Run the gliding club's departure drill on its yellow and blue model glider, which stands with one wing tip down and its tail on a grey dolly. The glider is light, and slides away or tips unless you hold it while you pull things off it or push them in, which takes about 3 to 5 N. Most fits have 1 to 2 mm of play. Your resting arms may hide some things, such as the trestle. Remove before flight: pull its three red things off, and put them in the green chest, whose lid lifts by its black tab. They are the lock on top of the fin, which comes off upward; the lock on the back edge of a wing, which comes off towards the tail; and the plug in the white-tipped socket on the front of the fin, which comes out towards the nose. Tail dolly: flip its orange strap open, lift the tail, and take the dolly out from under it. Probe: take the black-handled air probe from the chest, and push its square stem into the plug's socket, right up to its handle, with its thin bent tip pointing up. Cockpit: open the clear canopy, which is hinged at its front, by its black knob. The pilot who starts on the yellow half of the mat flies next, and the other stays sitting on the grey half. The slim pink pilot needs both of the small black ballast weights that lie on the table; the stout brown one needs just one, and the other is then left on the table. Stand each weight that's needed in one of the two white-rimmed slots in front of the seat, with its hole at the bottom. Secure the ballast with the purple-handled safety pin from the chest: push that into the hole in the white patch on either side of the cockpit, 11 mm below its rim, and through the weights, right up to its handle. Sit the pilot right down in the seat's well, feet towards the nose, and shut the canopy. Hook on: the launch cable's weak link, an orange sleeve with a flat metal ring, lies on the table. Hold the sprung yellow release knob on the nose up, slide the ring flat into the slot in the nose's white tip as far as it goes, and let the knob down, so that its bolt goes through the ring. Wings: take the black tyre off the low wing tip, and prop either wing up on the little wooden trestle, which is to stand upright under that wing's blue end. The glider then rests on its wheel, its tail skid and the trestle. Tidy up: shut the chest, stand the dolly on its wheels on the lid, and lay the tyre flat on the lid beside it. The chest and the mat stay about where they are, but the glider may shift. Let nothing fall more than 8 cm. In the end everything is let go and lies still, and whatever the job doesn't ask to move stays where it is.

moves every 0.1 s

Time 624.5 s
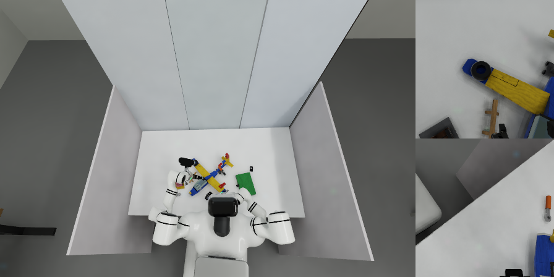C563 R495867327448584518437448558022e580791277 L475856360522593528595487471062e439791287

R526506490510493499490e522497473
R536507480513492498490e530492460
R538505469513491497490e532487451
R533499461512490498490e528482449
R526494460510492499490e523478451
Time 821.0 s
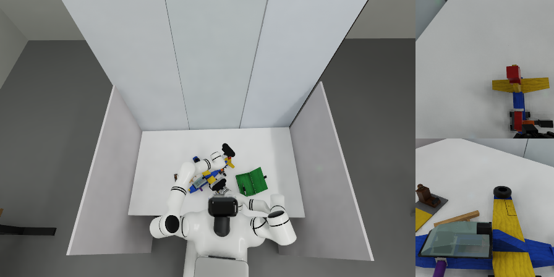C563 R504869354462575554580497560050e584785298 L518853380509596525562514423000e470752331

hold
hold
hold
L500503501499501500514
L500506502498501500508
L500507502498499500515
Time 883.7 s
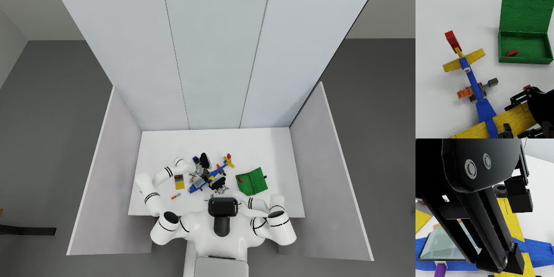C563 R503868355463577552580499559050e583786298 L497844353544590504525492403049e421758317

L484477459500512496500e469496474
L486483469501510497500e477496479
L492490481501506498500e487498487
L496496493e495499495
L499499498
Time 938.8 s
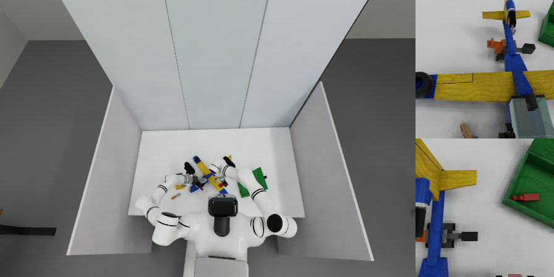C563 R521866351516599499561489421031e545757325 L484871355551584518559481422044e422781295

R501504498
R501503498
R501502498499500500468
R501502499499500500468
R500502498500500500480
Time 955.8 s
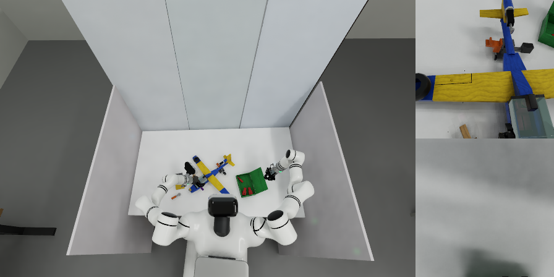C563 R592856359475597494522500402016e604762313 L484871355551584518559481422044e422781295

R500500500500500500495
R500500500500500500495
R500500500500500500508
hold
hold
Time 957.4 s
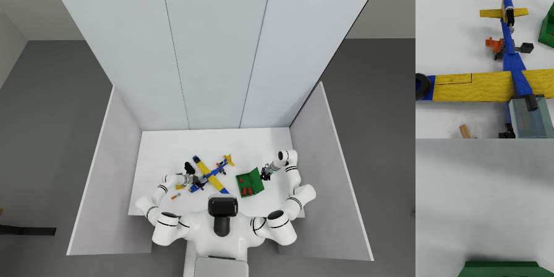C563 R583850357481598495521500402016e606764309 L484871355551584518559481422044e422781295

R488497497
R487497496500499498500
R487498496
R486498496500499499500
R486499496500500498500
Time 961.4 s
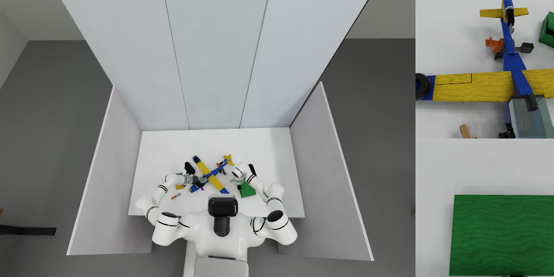C563 R545872348507600501522500402016e576778312 L484871355551584518559481422044e422781295

R497507500e498495507
R498505501
R498507502501500499500
R499505501
R498504501
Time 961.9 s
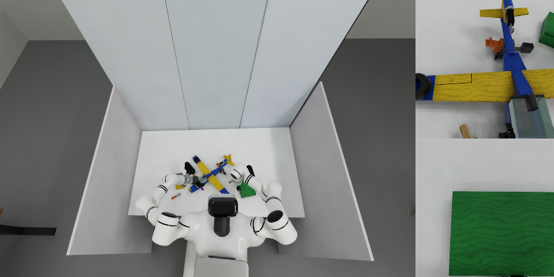C563 R545876348508600501522500402016e575778313 L484871355551584518559481422044e422781295

R498505501
R498505501e497496505
R499505501500500499500e497495506
R500503501
R500502501
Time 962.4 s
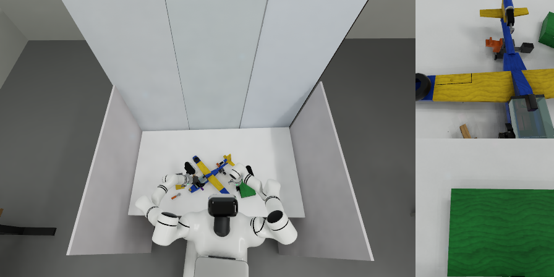C563 R545877348509600501522499402016e574777315 L484871355551584518559481422044e422781295

R500502501501500500516
R500502501501500500516
R499501500500500500511
hold
hold
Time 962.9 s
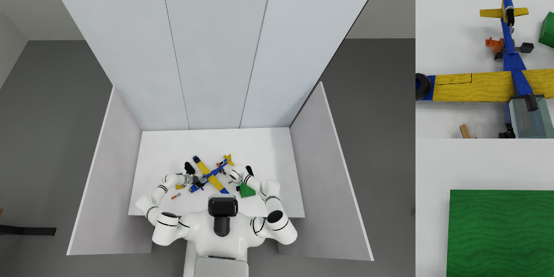C563 R545878348509600502522500402030e574777315 L484871355551584518559481422044e422781295

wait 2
R499497500
R499495500
R501492500
R502489501e507493507
R502489501e507492508
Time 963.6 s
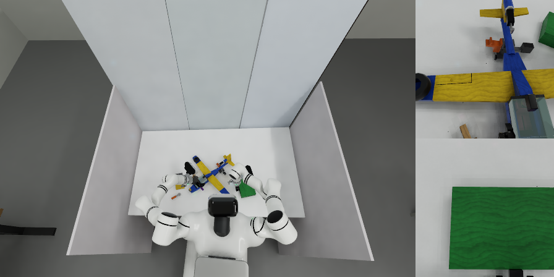C563 R543875348508600502522500402030e575776316 L484871355551584518559481422044e422781295

R502489502
R503493501
R503496500
R503498500
R502499500
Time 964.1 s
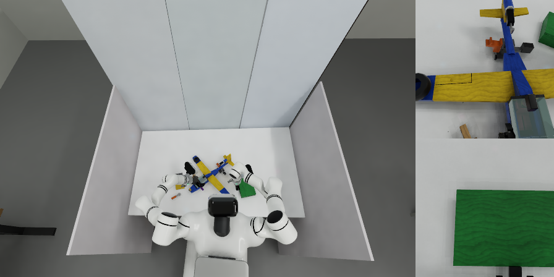C563 R543872348509600502522500402030e576774317 L484871355551584518559481422044e422781295

R502500500
R502500500
R502500500
R502500500
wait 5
L500499500500500500517
L500499500500500500517
L501499500500500500514
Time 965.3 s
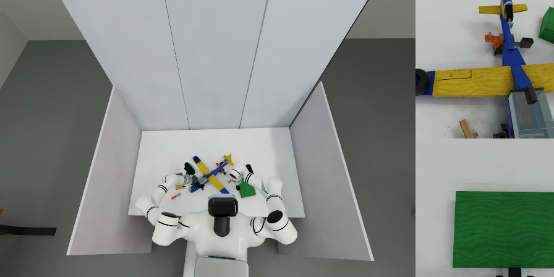C563 R544872348509600502522500402030e576774317 L483872354550585517559481422058e422781295

L505496503
L504497503
L503498502
L502498501
L501496501
L499495500
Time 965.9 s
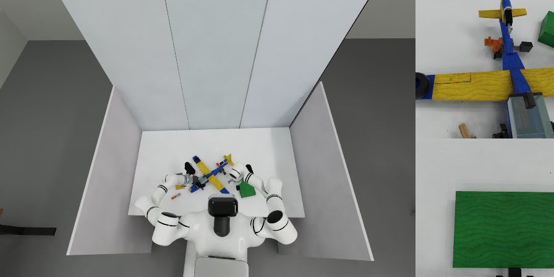C563 R544872348509600502522500402030e576774317 L484871355551584518559481422059e422780295

L495494499
L493492497
L493491498
L493492498
L495495498
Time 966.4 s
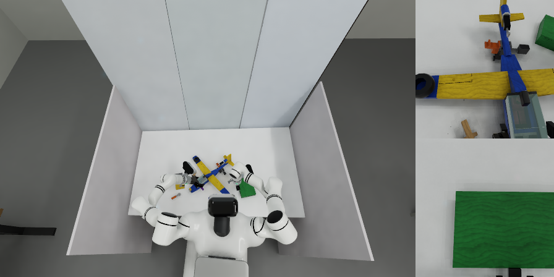C563 R544872348509600502522500402030e576774317 L482867354551584518559481422059e419779294

L496498499
L498500499
hold
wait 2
L499498500e499499500
L500493502498499500500e498496504
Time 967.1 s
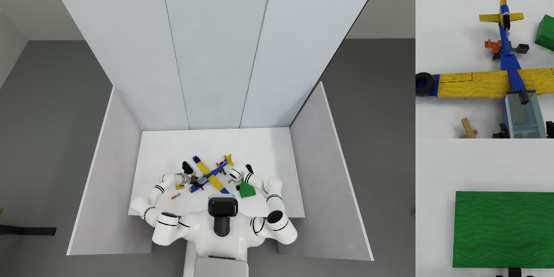C563 R544872348509600502522500402030e576774317 L481866354551585517560480422059e418777294

L500486506497497500500e496491510
L502478510496496501500e495487515
L502474510495496502500e495484519
L501471510495496503500e495481520
L498470510495495504500e495478521
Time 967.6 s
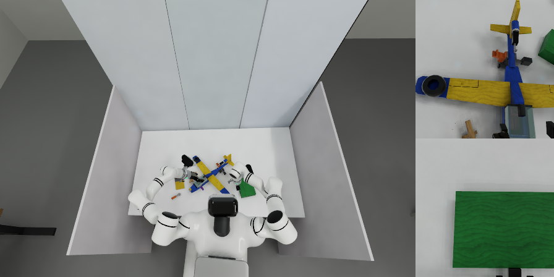C563 R544872348509600502522500402030e576774317 L481854358547587514568474431059e415770302

L498470509495494505500e496477520
L497471509496493505500e497478519
L496474508497494505500e498479516
L495478506498495505500e499481513
L497483505499496504500e499486510
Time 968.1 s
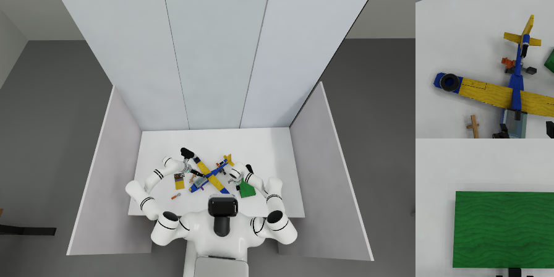C563 R544872348509600502522500402030e576774317 L480841362538592513578475443059e414760310

L498490503500498503500e500491506
L499497501e500496502
hold
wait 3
L500501501e500500500
L499504502499497500500e501501501
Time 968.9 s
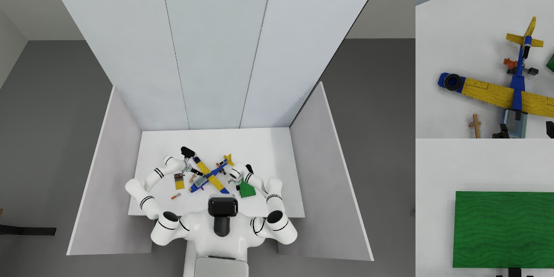C563 R544872348509600502522500402030e576774317 L479839362536592513580477444059e414758311

L498508503498494501500e503501502
L498513504498492502500e505502504
L498517506499491503500e507503505
L496520507499489504500e509504506
L495521509499488504500e510504507
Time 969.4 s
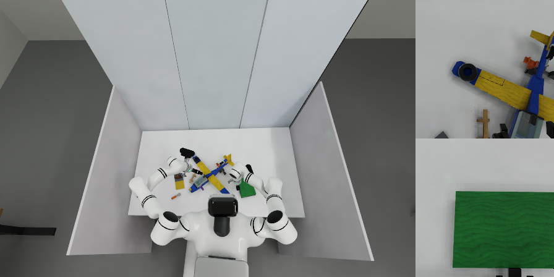C563 R544872348509600502522500402030e576774317 L477847365528595516590480461059e417760313

L495523510499487504500e512504508
L494523510500486504500e513504508
L494523511501487504500e514505508
L494523513502487505500e515505509
L495522513503487505500e516504509
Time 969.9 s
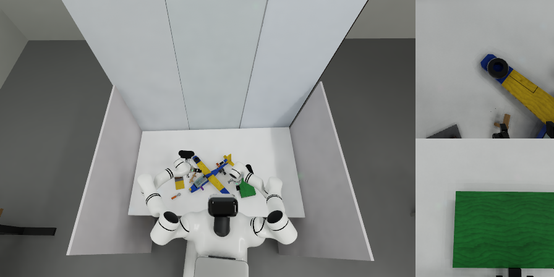C563 R544872348509600502522500402030e576774317 L473859371515596523598488487059e424762318

L496520514504488504500e516504509
L496517515505489503500e515503508
L498515516506490503500e515503507
L499513516507492502500e516503507
L501511515507493501500e515503506
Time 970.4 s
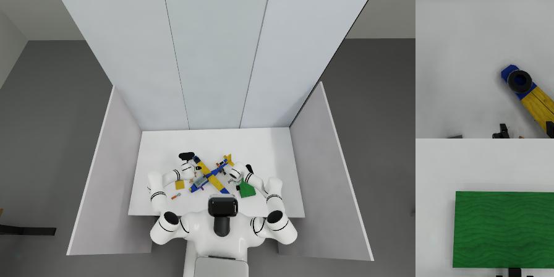C563 R544872348509600502522500402030e576774317 L471868379505593535599492507059e432763321

L501508515507494501500e515503505
L504506515507496500500e515502505
L505505514506497500500e514502504
L505504512505497500500e513502504
L506502510505498499500e511501503
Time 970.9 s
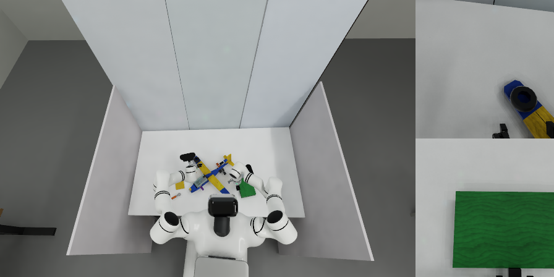C563 R544872348509600502522500402030e576774317 L472870386502589546598490515059e438764324

L505501508504499499500e508501502
L504501506503500500500e506501501
L503501503e504501501
L502501501e502501500
hold
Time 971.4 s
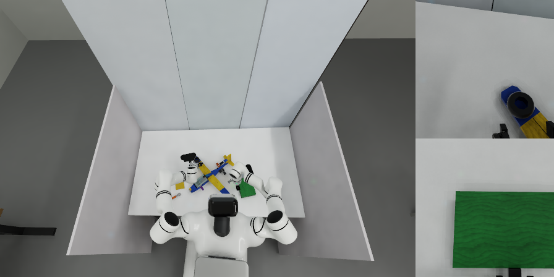C563 R544872348509600502522500402030e576774317 L473870388502587549598490515059e441764324

hold
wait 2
L500501503
L500501506
L500500509
L500500510e502509495
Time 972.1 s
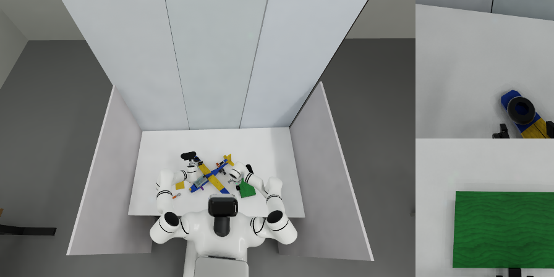C563 R544872348509600502522500402030e576774317 L474870391502587549598490514059e442765324

L499501511e502511493
L497503508
L498502505
L501502506
L501503506
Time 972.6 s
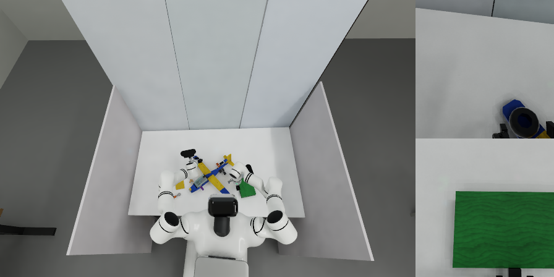C563 R544872348509600502522500402030e576774317 L473872395501587549598490515059e444768323

L501502506
L501504504
L501505503e505507496
L501504502e505507496
L499504500
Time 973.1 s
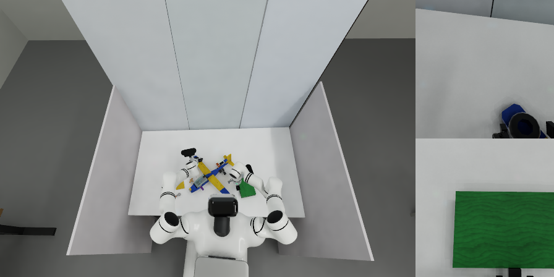C563 R544872348509600502522500402030e576774317 L473873398502587549598490515059e447770322

L499503500
L500502499500500500460
L500501499500500500460
L500501499500500500460
L500501499499500499460
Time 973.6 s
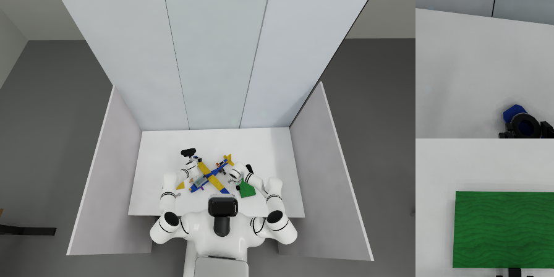C563 R544872348509600502522500402030e576774317 L473874398502587549598490514044e448770322

L501501499499500499460
L501501499500499499460
L501497499
L501494499
L499491501
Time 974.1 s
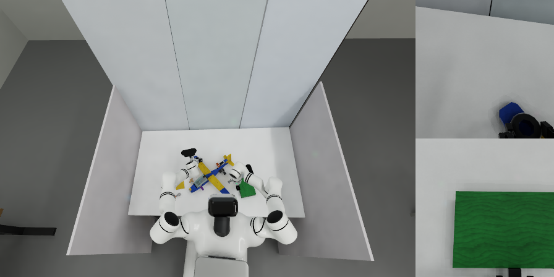C563 R544872348509600502522500402030e576774317 L474872397503587549598489515044e447769322

L496489502
L497491502
L498494502
L498496502
L498498502
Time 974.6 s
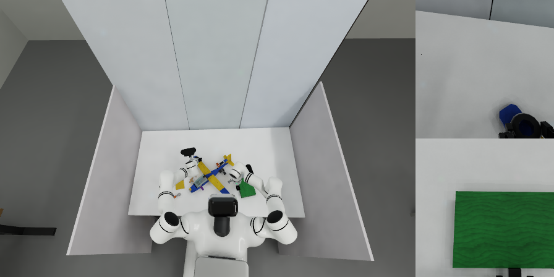C563 R544872348509600502522500402030e576774317 L474870397503587549598489515044e444768323

L498498503
L498498502
L498499502
L499499502
hold
hold
